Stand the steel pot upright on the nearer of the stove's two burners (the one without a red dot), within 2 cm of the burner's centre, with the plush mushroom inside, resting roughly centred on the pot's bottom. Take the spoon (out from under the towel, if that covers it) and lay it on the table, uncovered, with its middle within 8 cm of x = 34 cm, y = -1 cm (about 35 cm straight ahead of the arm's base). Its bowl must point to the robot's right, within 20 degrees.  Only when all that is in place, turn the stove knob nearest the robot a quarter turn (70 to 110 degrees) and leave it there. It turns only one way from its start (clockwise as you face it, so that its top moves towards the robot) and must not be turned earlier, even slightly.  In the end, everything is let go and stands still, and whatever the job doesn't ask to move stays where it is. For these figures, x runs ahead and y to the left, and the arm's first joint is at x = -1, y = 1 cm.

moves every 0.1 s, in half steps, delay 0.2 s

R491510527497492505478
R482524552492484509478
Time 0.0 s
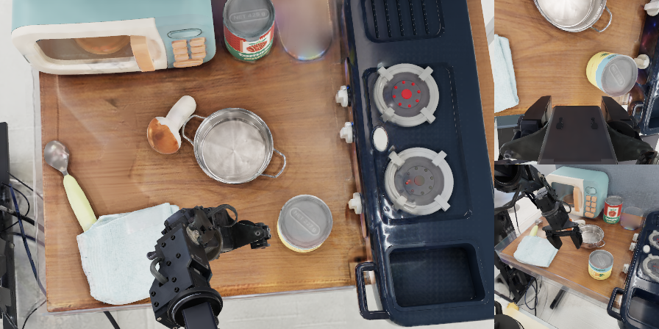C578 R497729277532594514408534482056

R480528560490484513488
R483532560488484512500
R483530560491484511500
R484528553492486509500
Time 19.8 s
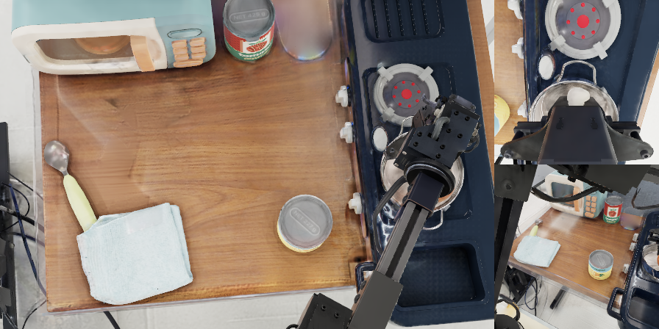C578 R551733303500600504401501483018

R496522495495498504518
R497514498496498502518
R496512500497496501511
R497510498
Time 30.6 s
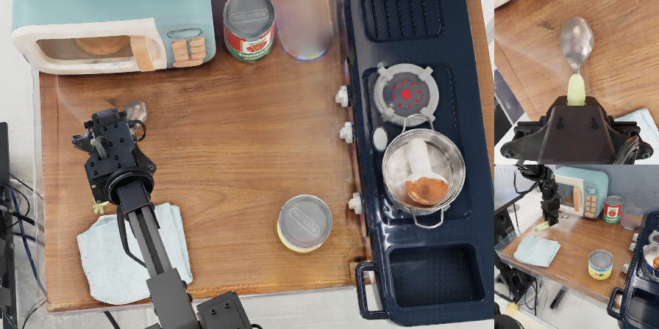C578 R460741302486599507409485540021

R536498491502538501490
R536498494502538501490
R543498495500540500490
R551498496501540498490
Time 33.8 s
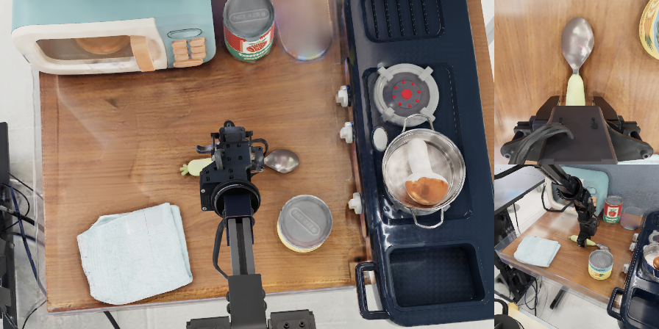C578 R494749303499599515490485598037

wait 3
R500482504
R501462510503500499500
R513452510496498495500
R523444512491498492500
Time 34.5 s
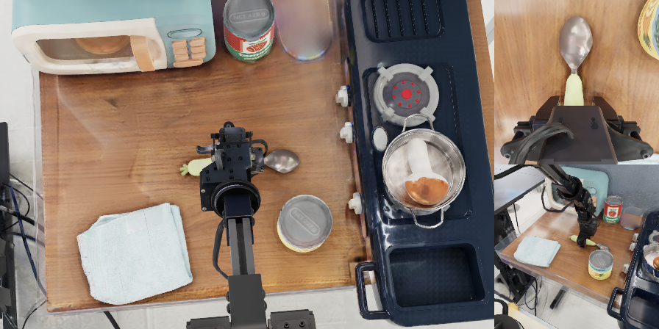C578 R494749302499599513490487599037

R540460515481496489500
R553480513472496485500
R556488515467498485500
R556494512465498484500
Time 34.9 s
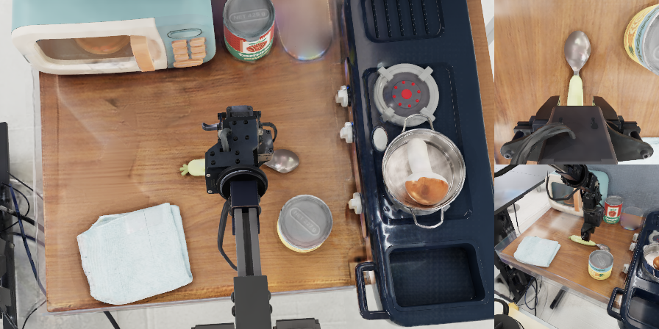C578 R500740304504600499488501599037

R555488510470498484500
R555486503469498486500
R554486495467496485500
R555486491468498483500
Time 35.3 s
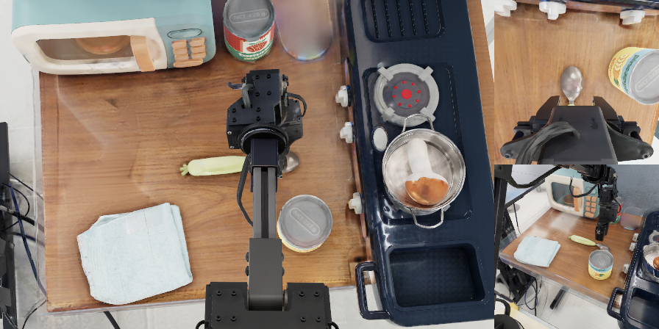C578 R510738305514596475487527595037

R553486483467498485500
R551482477467498485500
R548488475467498485500
R543494475468496483500
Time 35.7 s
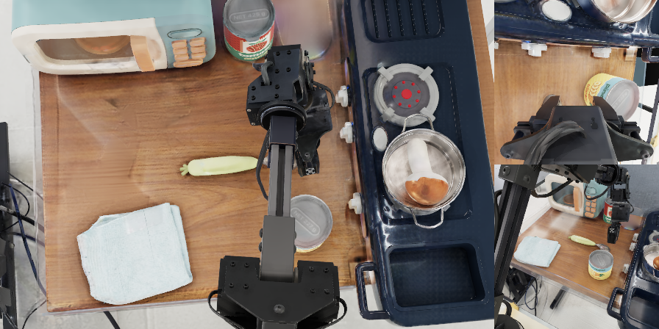C578 R522736300525583450488553584037

R532510477479498488500
R522518483491502495500
R518516485
R517514487
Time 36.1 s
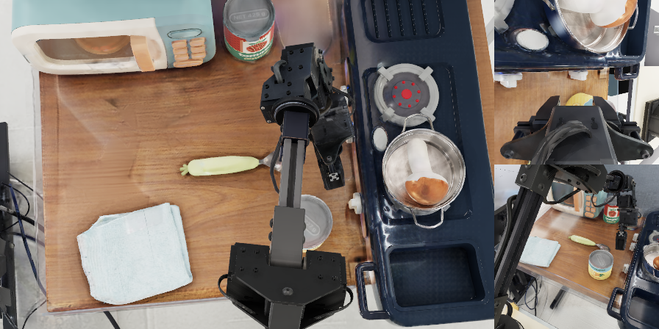C578 R526737297529576442491563577037

R515512490499500495500
R513510494499500495500
R511508493499498495500
R512508491499500495500
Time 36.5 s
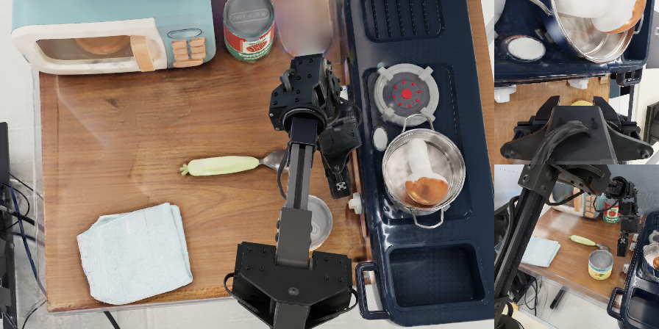C578 R528740295529575441491564576037

R511508493
R512506496
R508500498
R505498499
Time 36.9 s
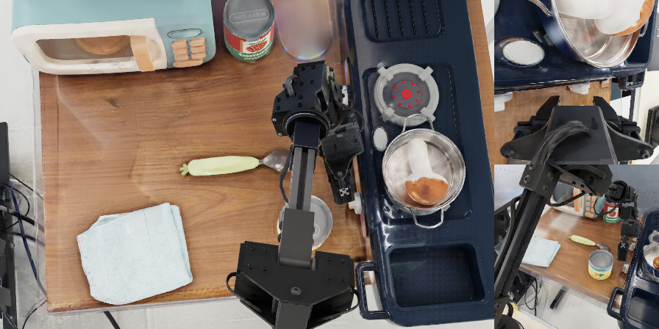C578 R529742293529575440490564576037

R505498499
R507496500
R506498501
R503498502
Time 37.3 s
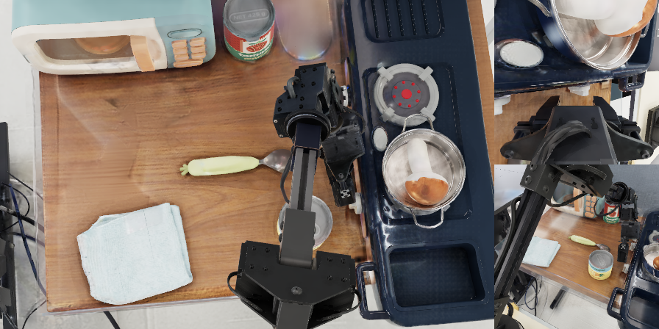C578 R530742293530574440491565575037

hold
hold
hold
hold
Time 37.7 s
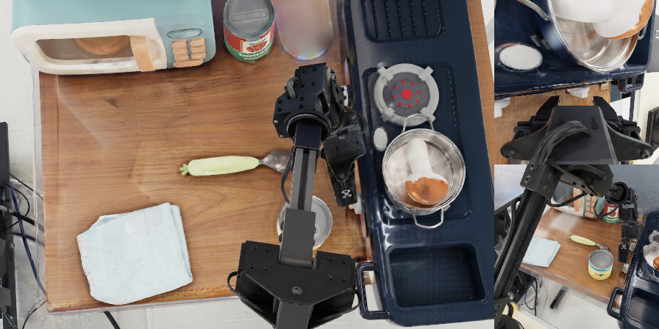C578 R530742293531574440492565576037

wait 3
R504504493
R509506489
R507508488
R505504491
R504504493
R505508491
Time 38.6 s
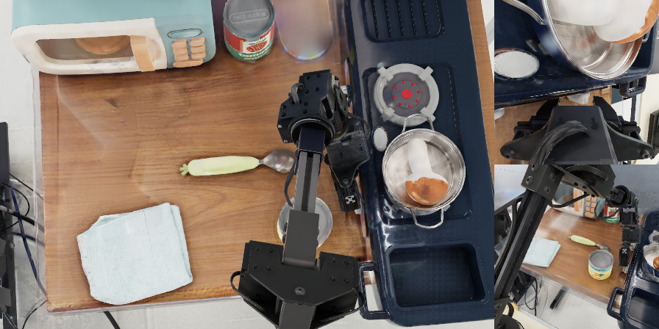C578 R532744291531573439492565575037

R505506491
R507504492
R505500496503500499494
R504498498503500499494
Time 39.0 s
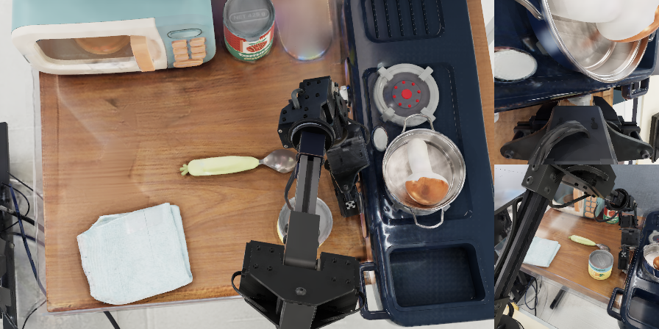C578 R532746290531573439491566575037

R505496499501500498488
R504496500501500498488
R503496502502500501488
R504498500502500501488
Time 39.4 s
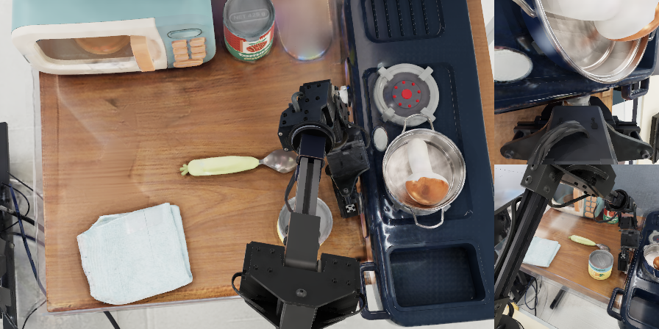C578 R532746289531573439492566575027

R502498501500500500494
R502500501500500500494
R502500501500500500494
R503500499500500500504
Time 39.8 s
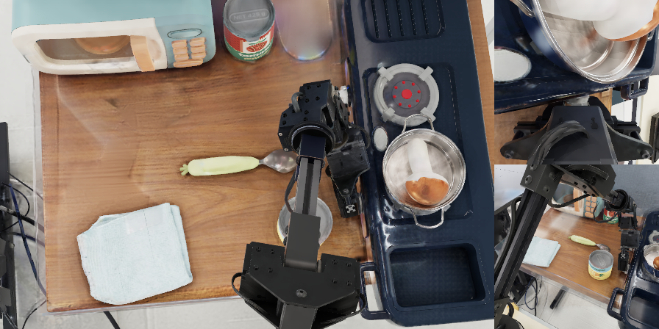C578 R532746289531573439492566575026

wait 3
R497500501517500503500
R496502502532502505500
R496498502538502507500
R495498501538502507500
R495498501536502506500
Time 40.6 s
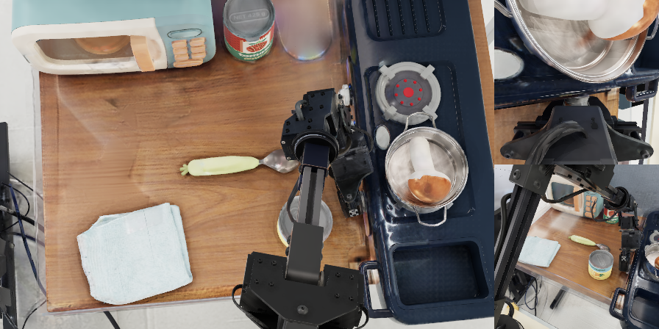C578 R533746290530585456490548587027

R496498500536504506500
R495498501536502506500
R495498501536502506500
R495498501536504506500
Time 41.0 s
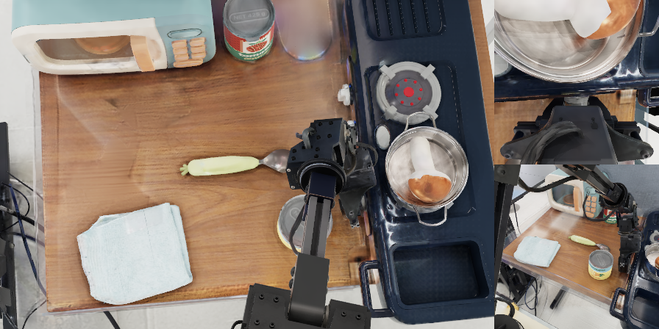C578 R533746291528593477489527596027

R495498501538502507500
R495498501538502507500
R496498500535502507500
R496498500535504505500
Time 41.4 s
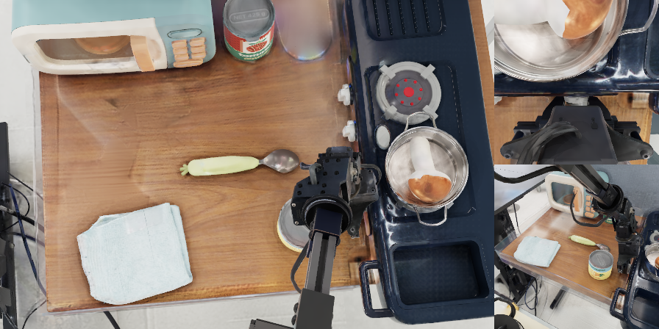C578 R533746291525597507489496599027

R496500500535504505500
R496500500536502506500
R496500500535504505500
R497498501535504505500
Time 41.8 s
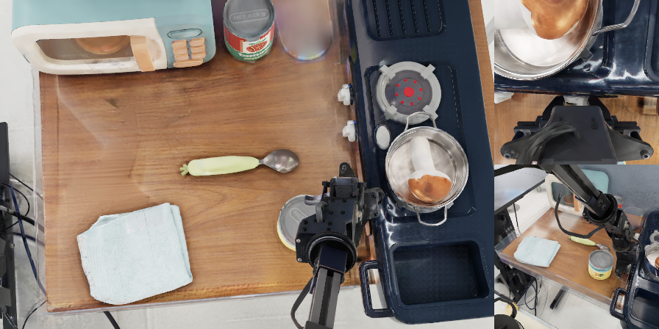C578 R533746292523593529489473596027

R497500498535504505500
R496504495534506506500
R495508497532504505500
R495506497532504505500
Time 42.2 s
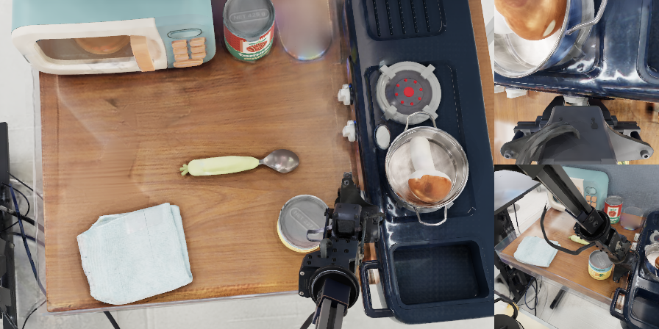C578 R533746292521582552490448585027

R498504496534504506500
R499504497519504504500
R498506496
hold
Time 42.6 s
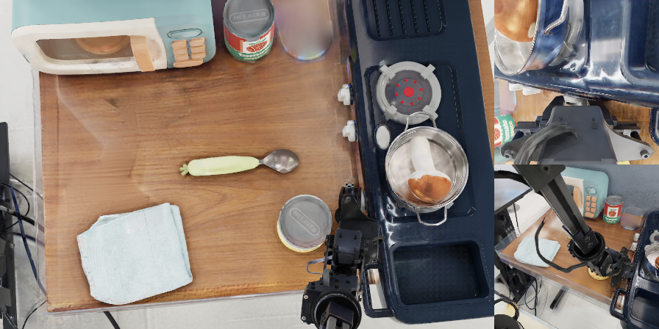C578 R533746292521569569492431572027

hold
R500500500499502502514
R498502499499502502509
hold
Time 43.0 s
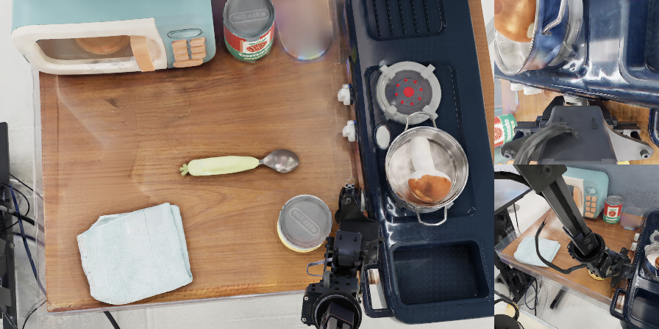C578 R533746292521569569492431572033

hold
hold
hold
R499490495
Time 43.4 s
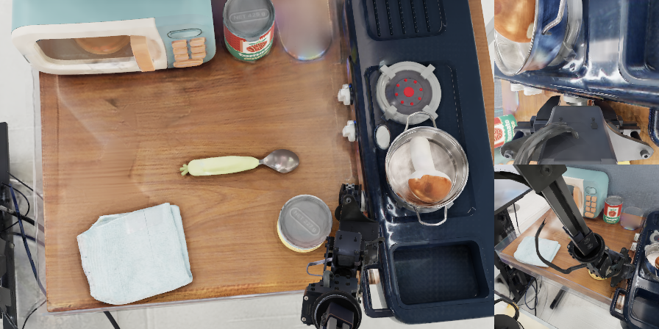C578 R533746292521569569493431572036

R496482488500498500500
R494478482
R495476481
R497454475510500492500
R499430471523504486500
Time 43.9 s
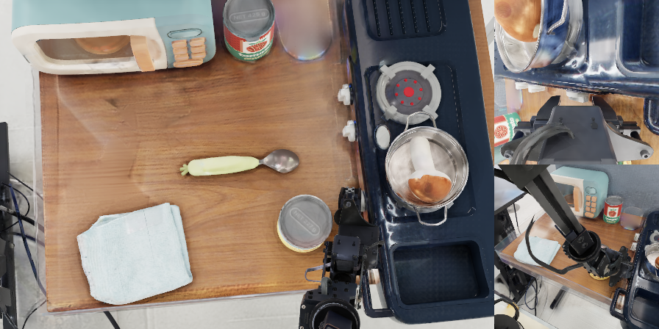C578 R532742290520569569494430572036

R483414482528496484500
R464410497530488485500
R457440502521484489500
R457472505509482493500
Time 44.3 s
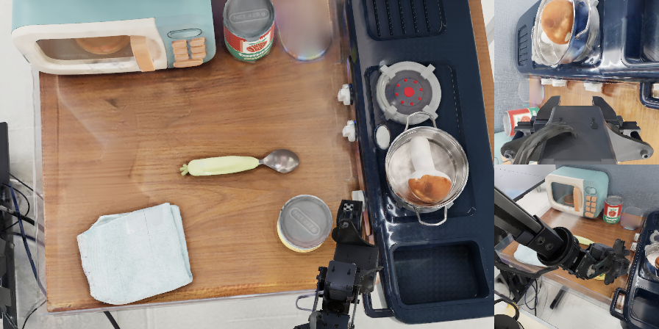C578 R528726286525554580487419558036

R463490503502484497500
R471492501501486498500
R474494501501488498500
R479496499501490498500
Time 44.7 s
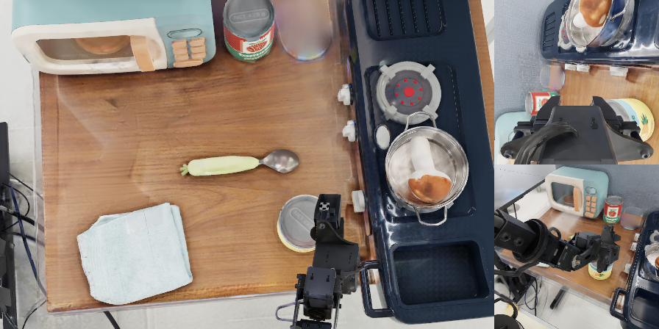C578 R523723287519550584482418554036

R479496499501492498500
R481494500502492497500
R479496499499490497500
R484496500499492497500
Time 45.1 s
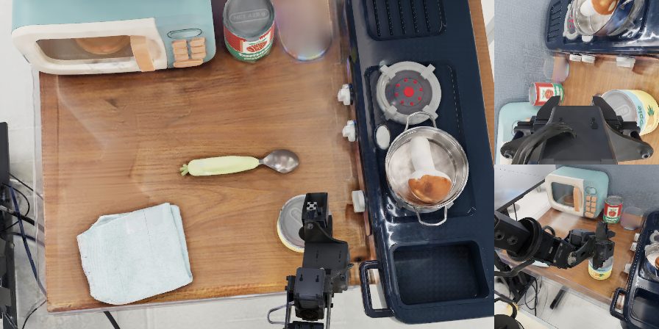C578 R519722287516550585479417552036

R491498499
R494500499
R497500498
hold
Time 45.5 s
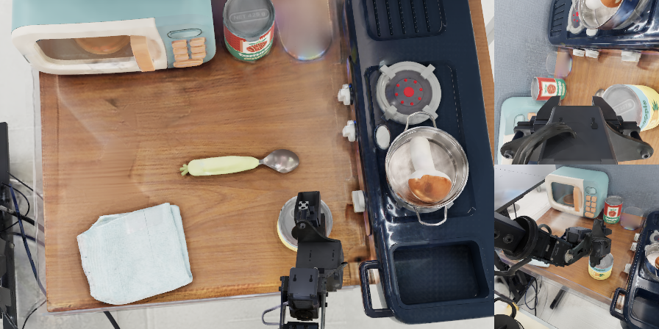C578 R518722287515549586478417551036

R497500498
R497500498
hold
hold
hold
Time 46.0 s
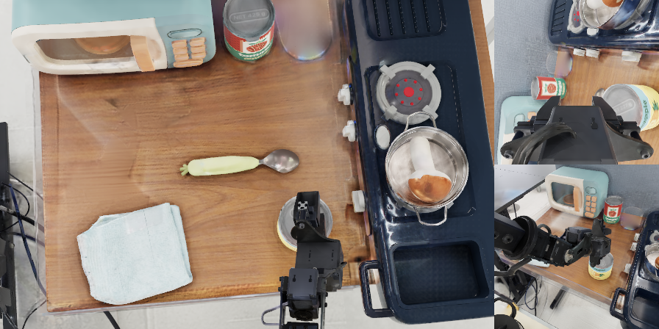C578 R518722287514549586477417551036

hold
hold
hold
hold
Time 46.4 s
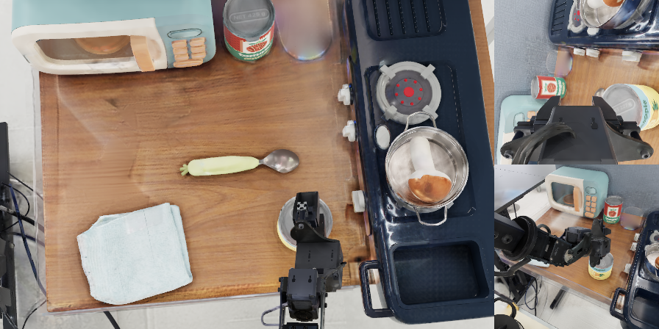C578 R518722287514549586477417551036

hold
hold
hold
hold
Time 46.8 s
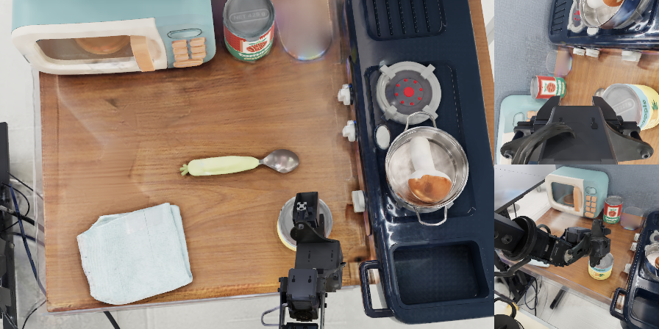C578 R518722287514549586477417551036

hold
hold
hold
hold
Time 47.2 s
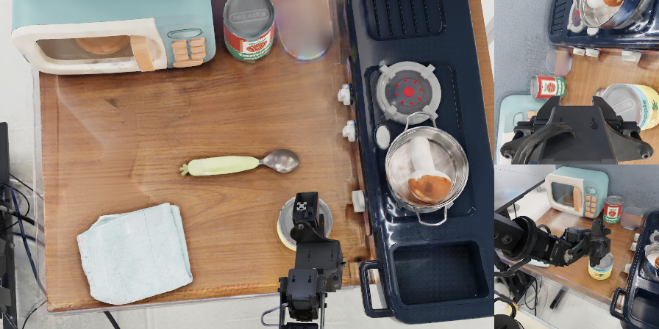C578 R518722287514549586477417551036

done
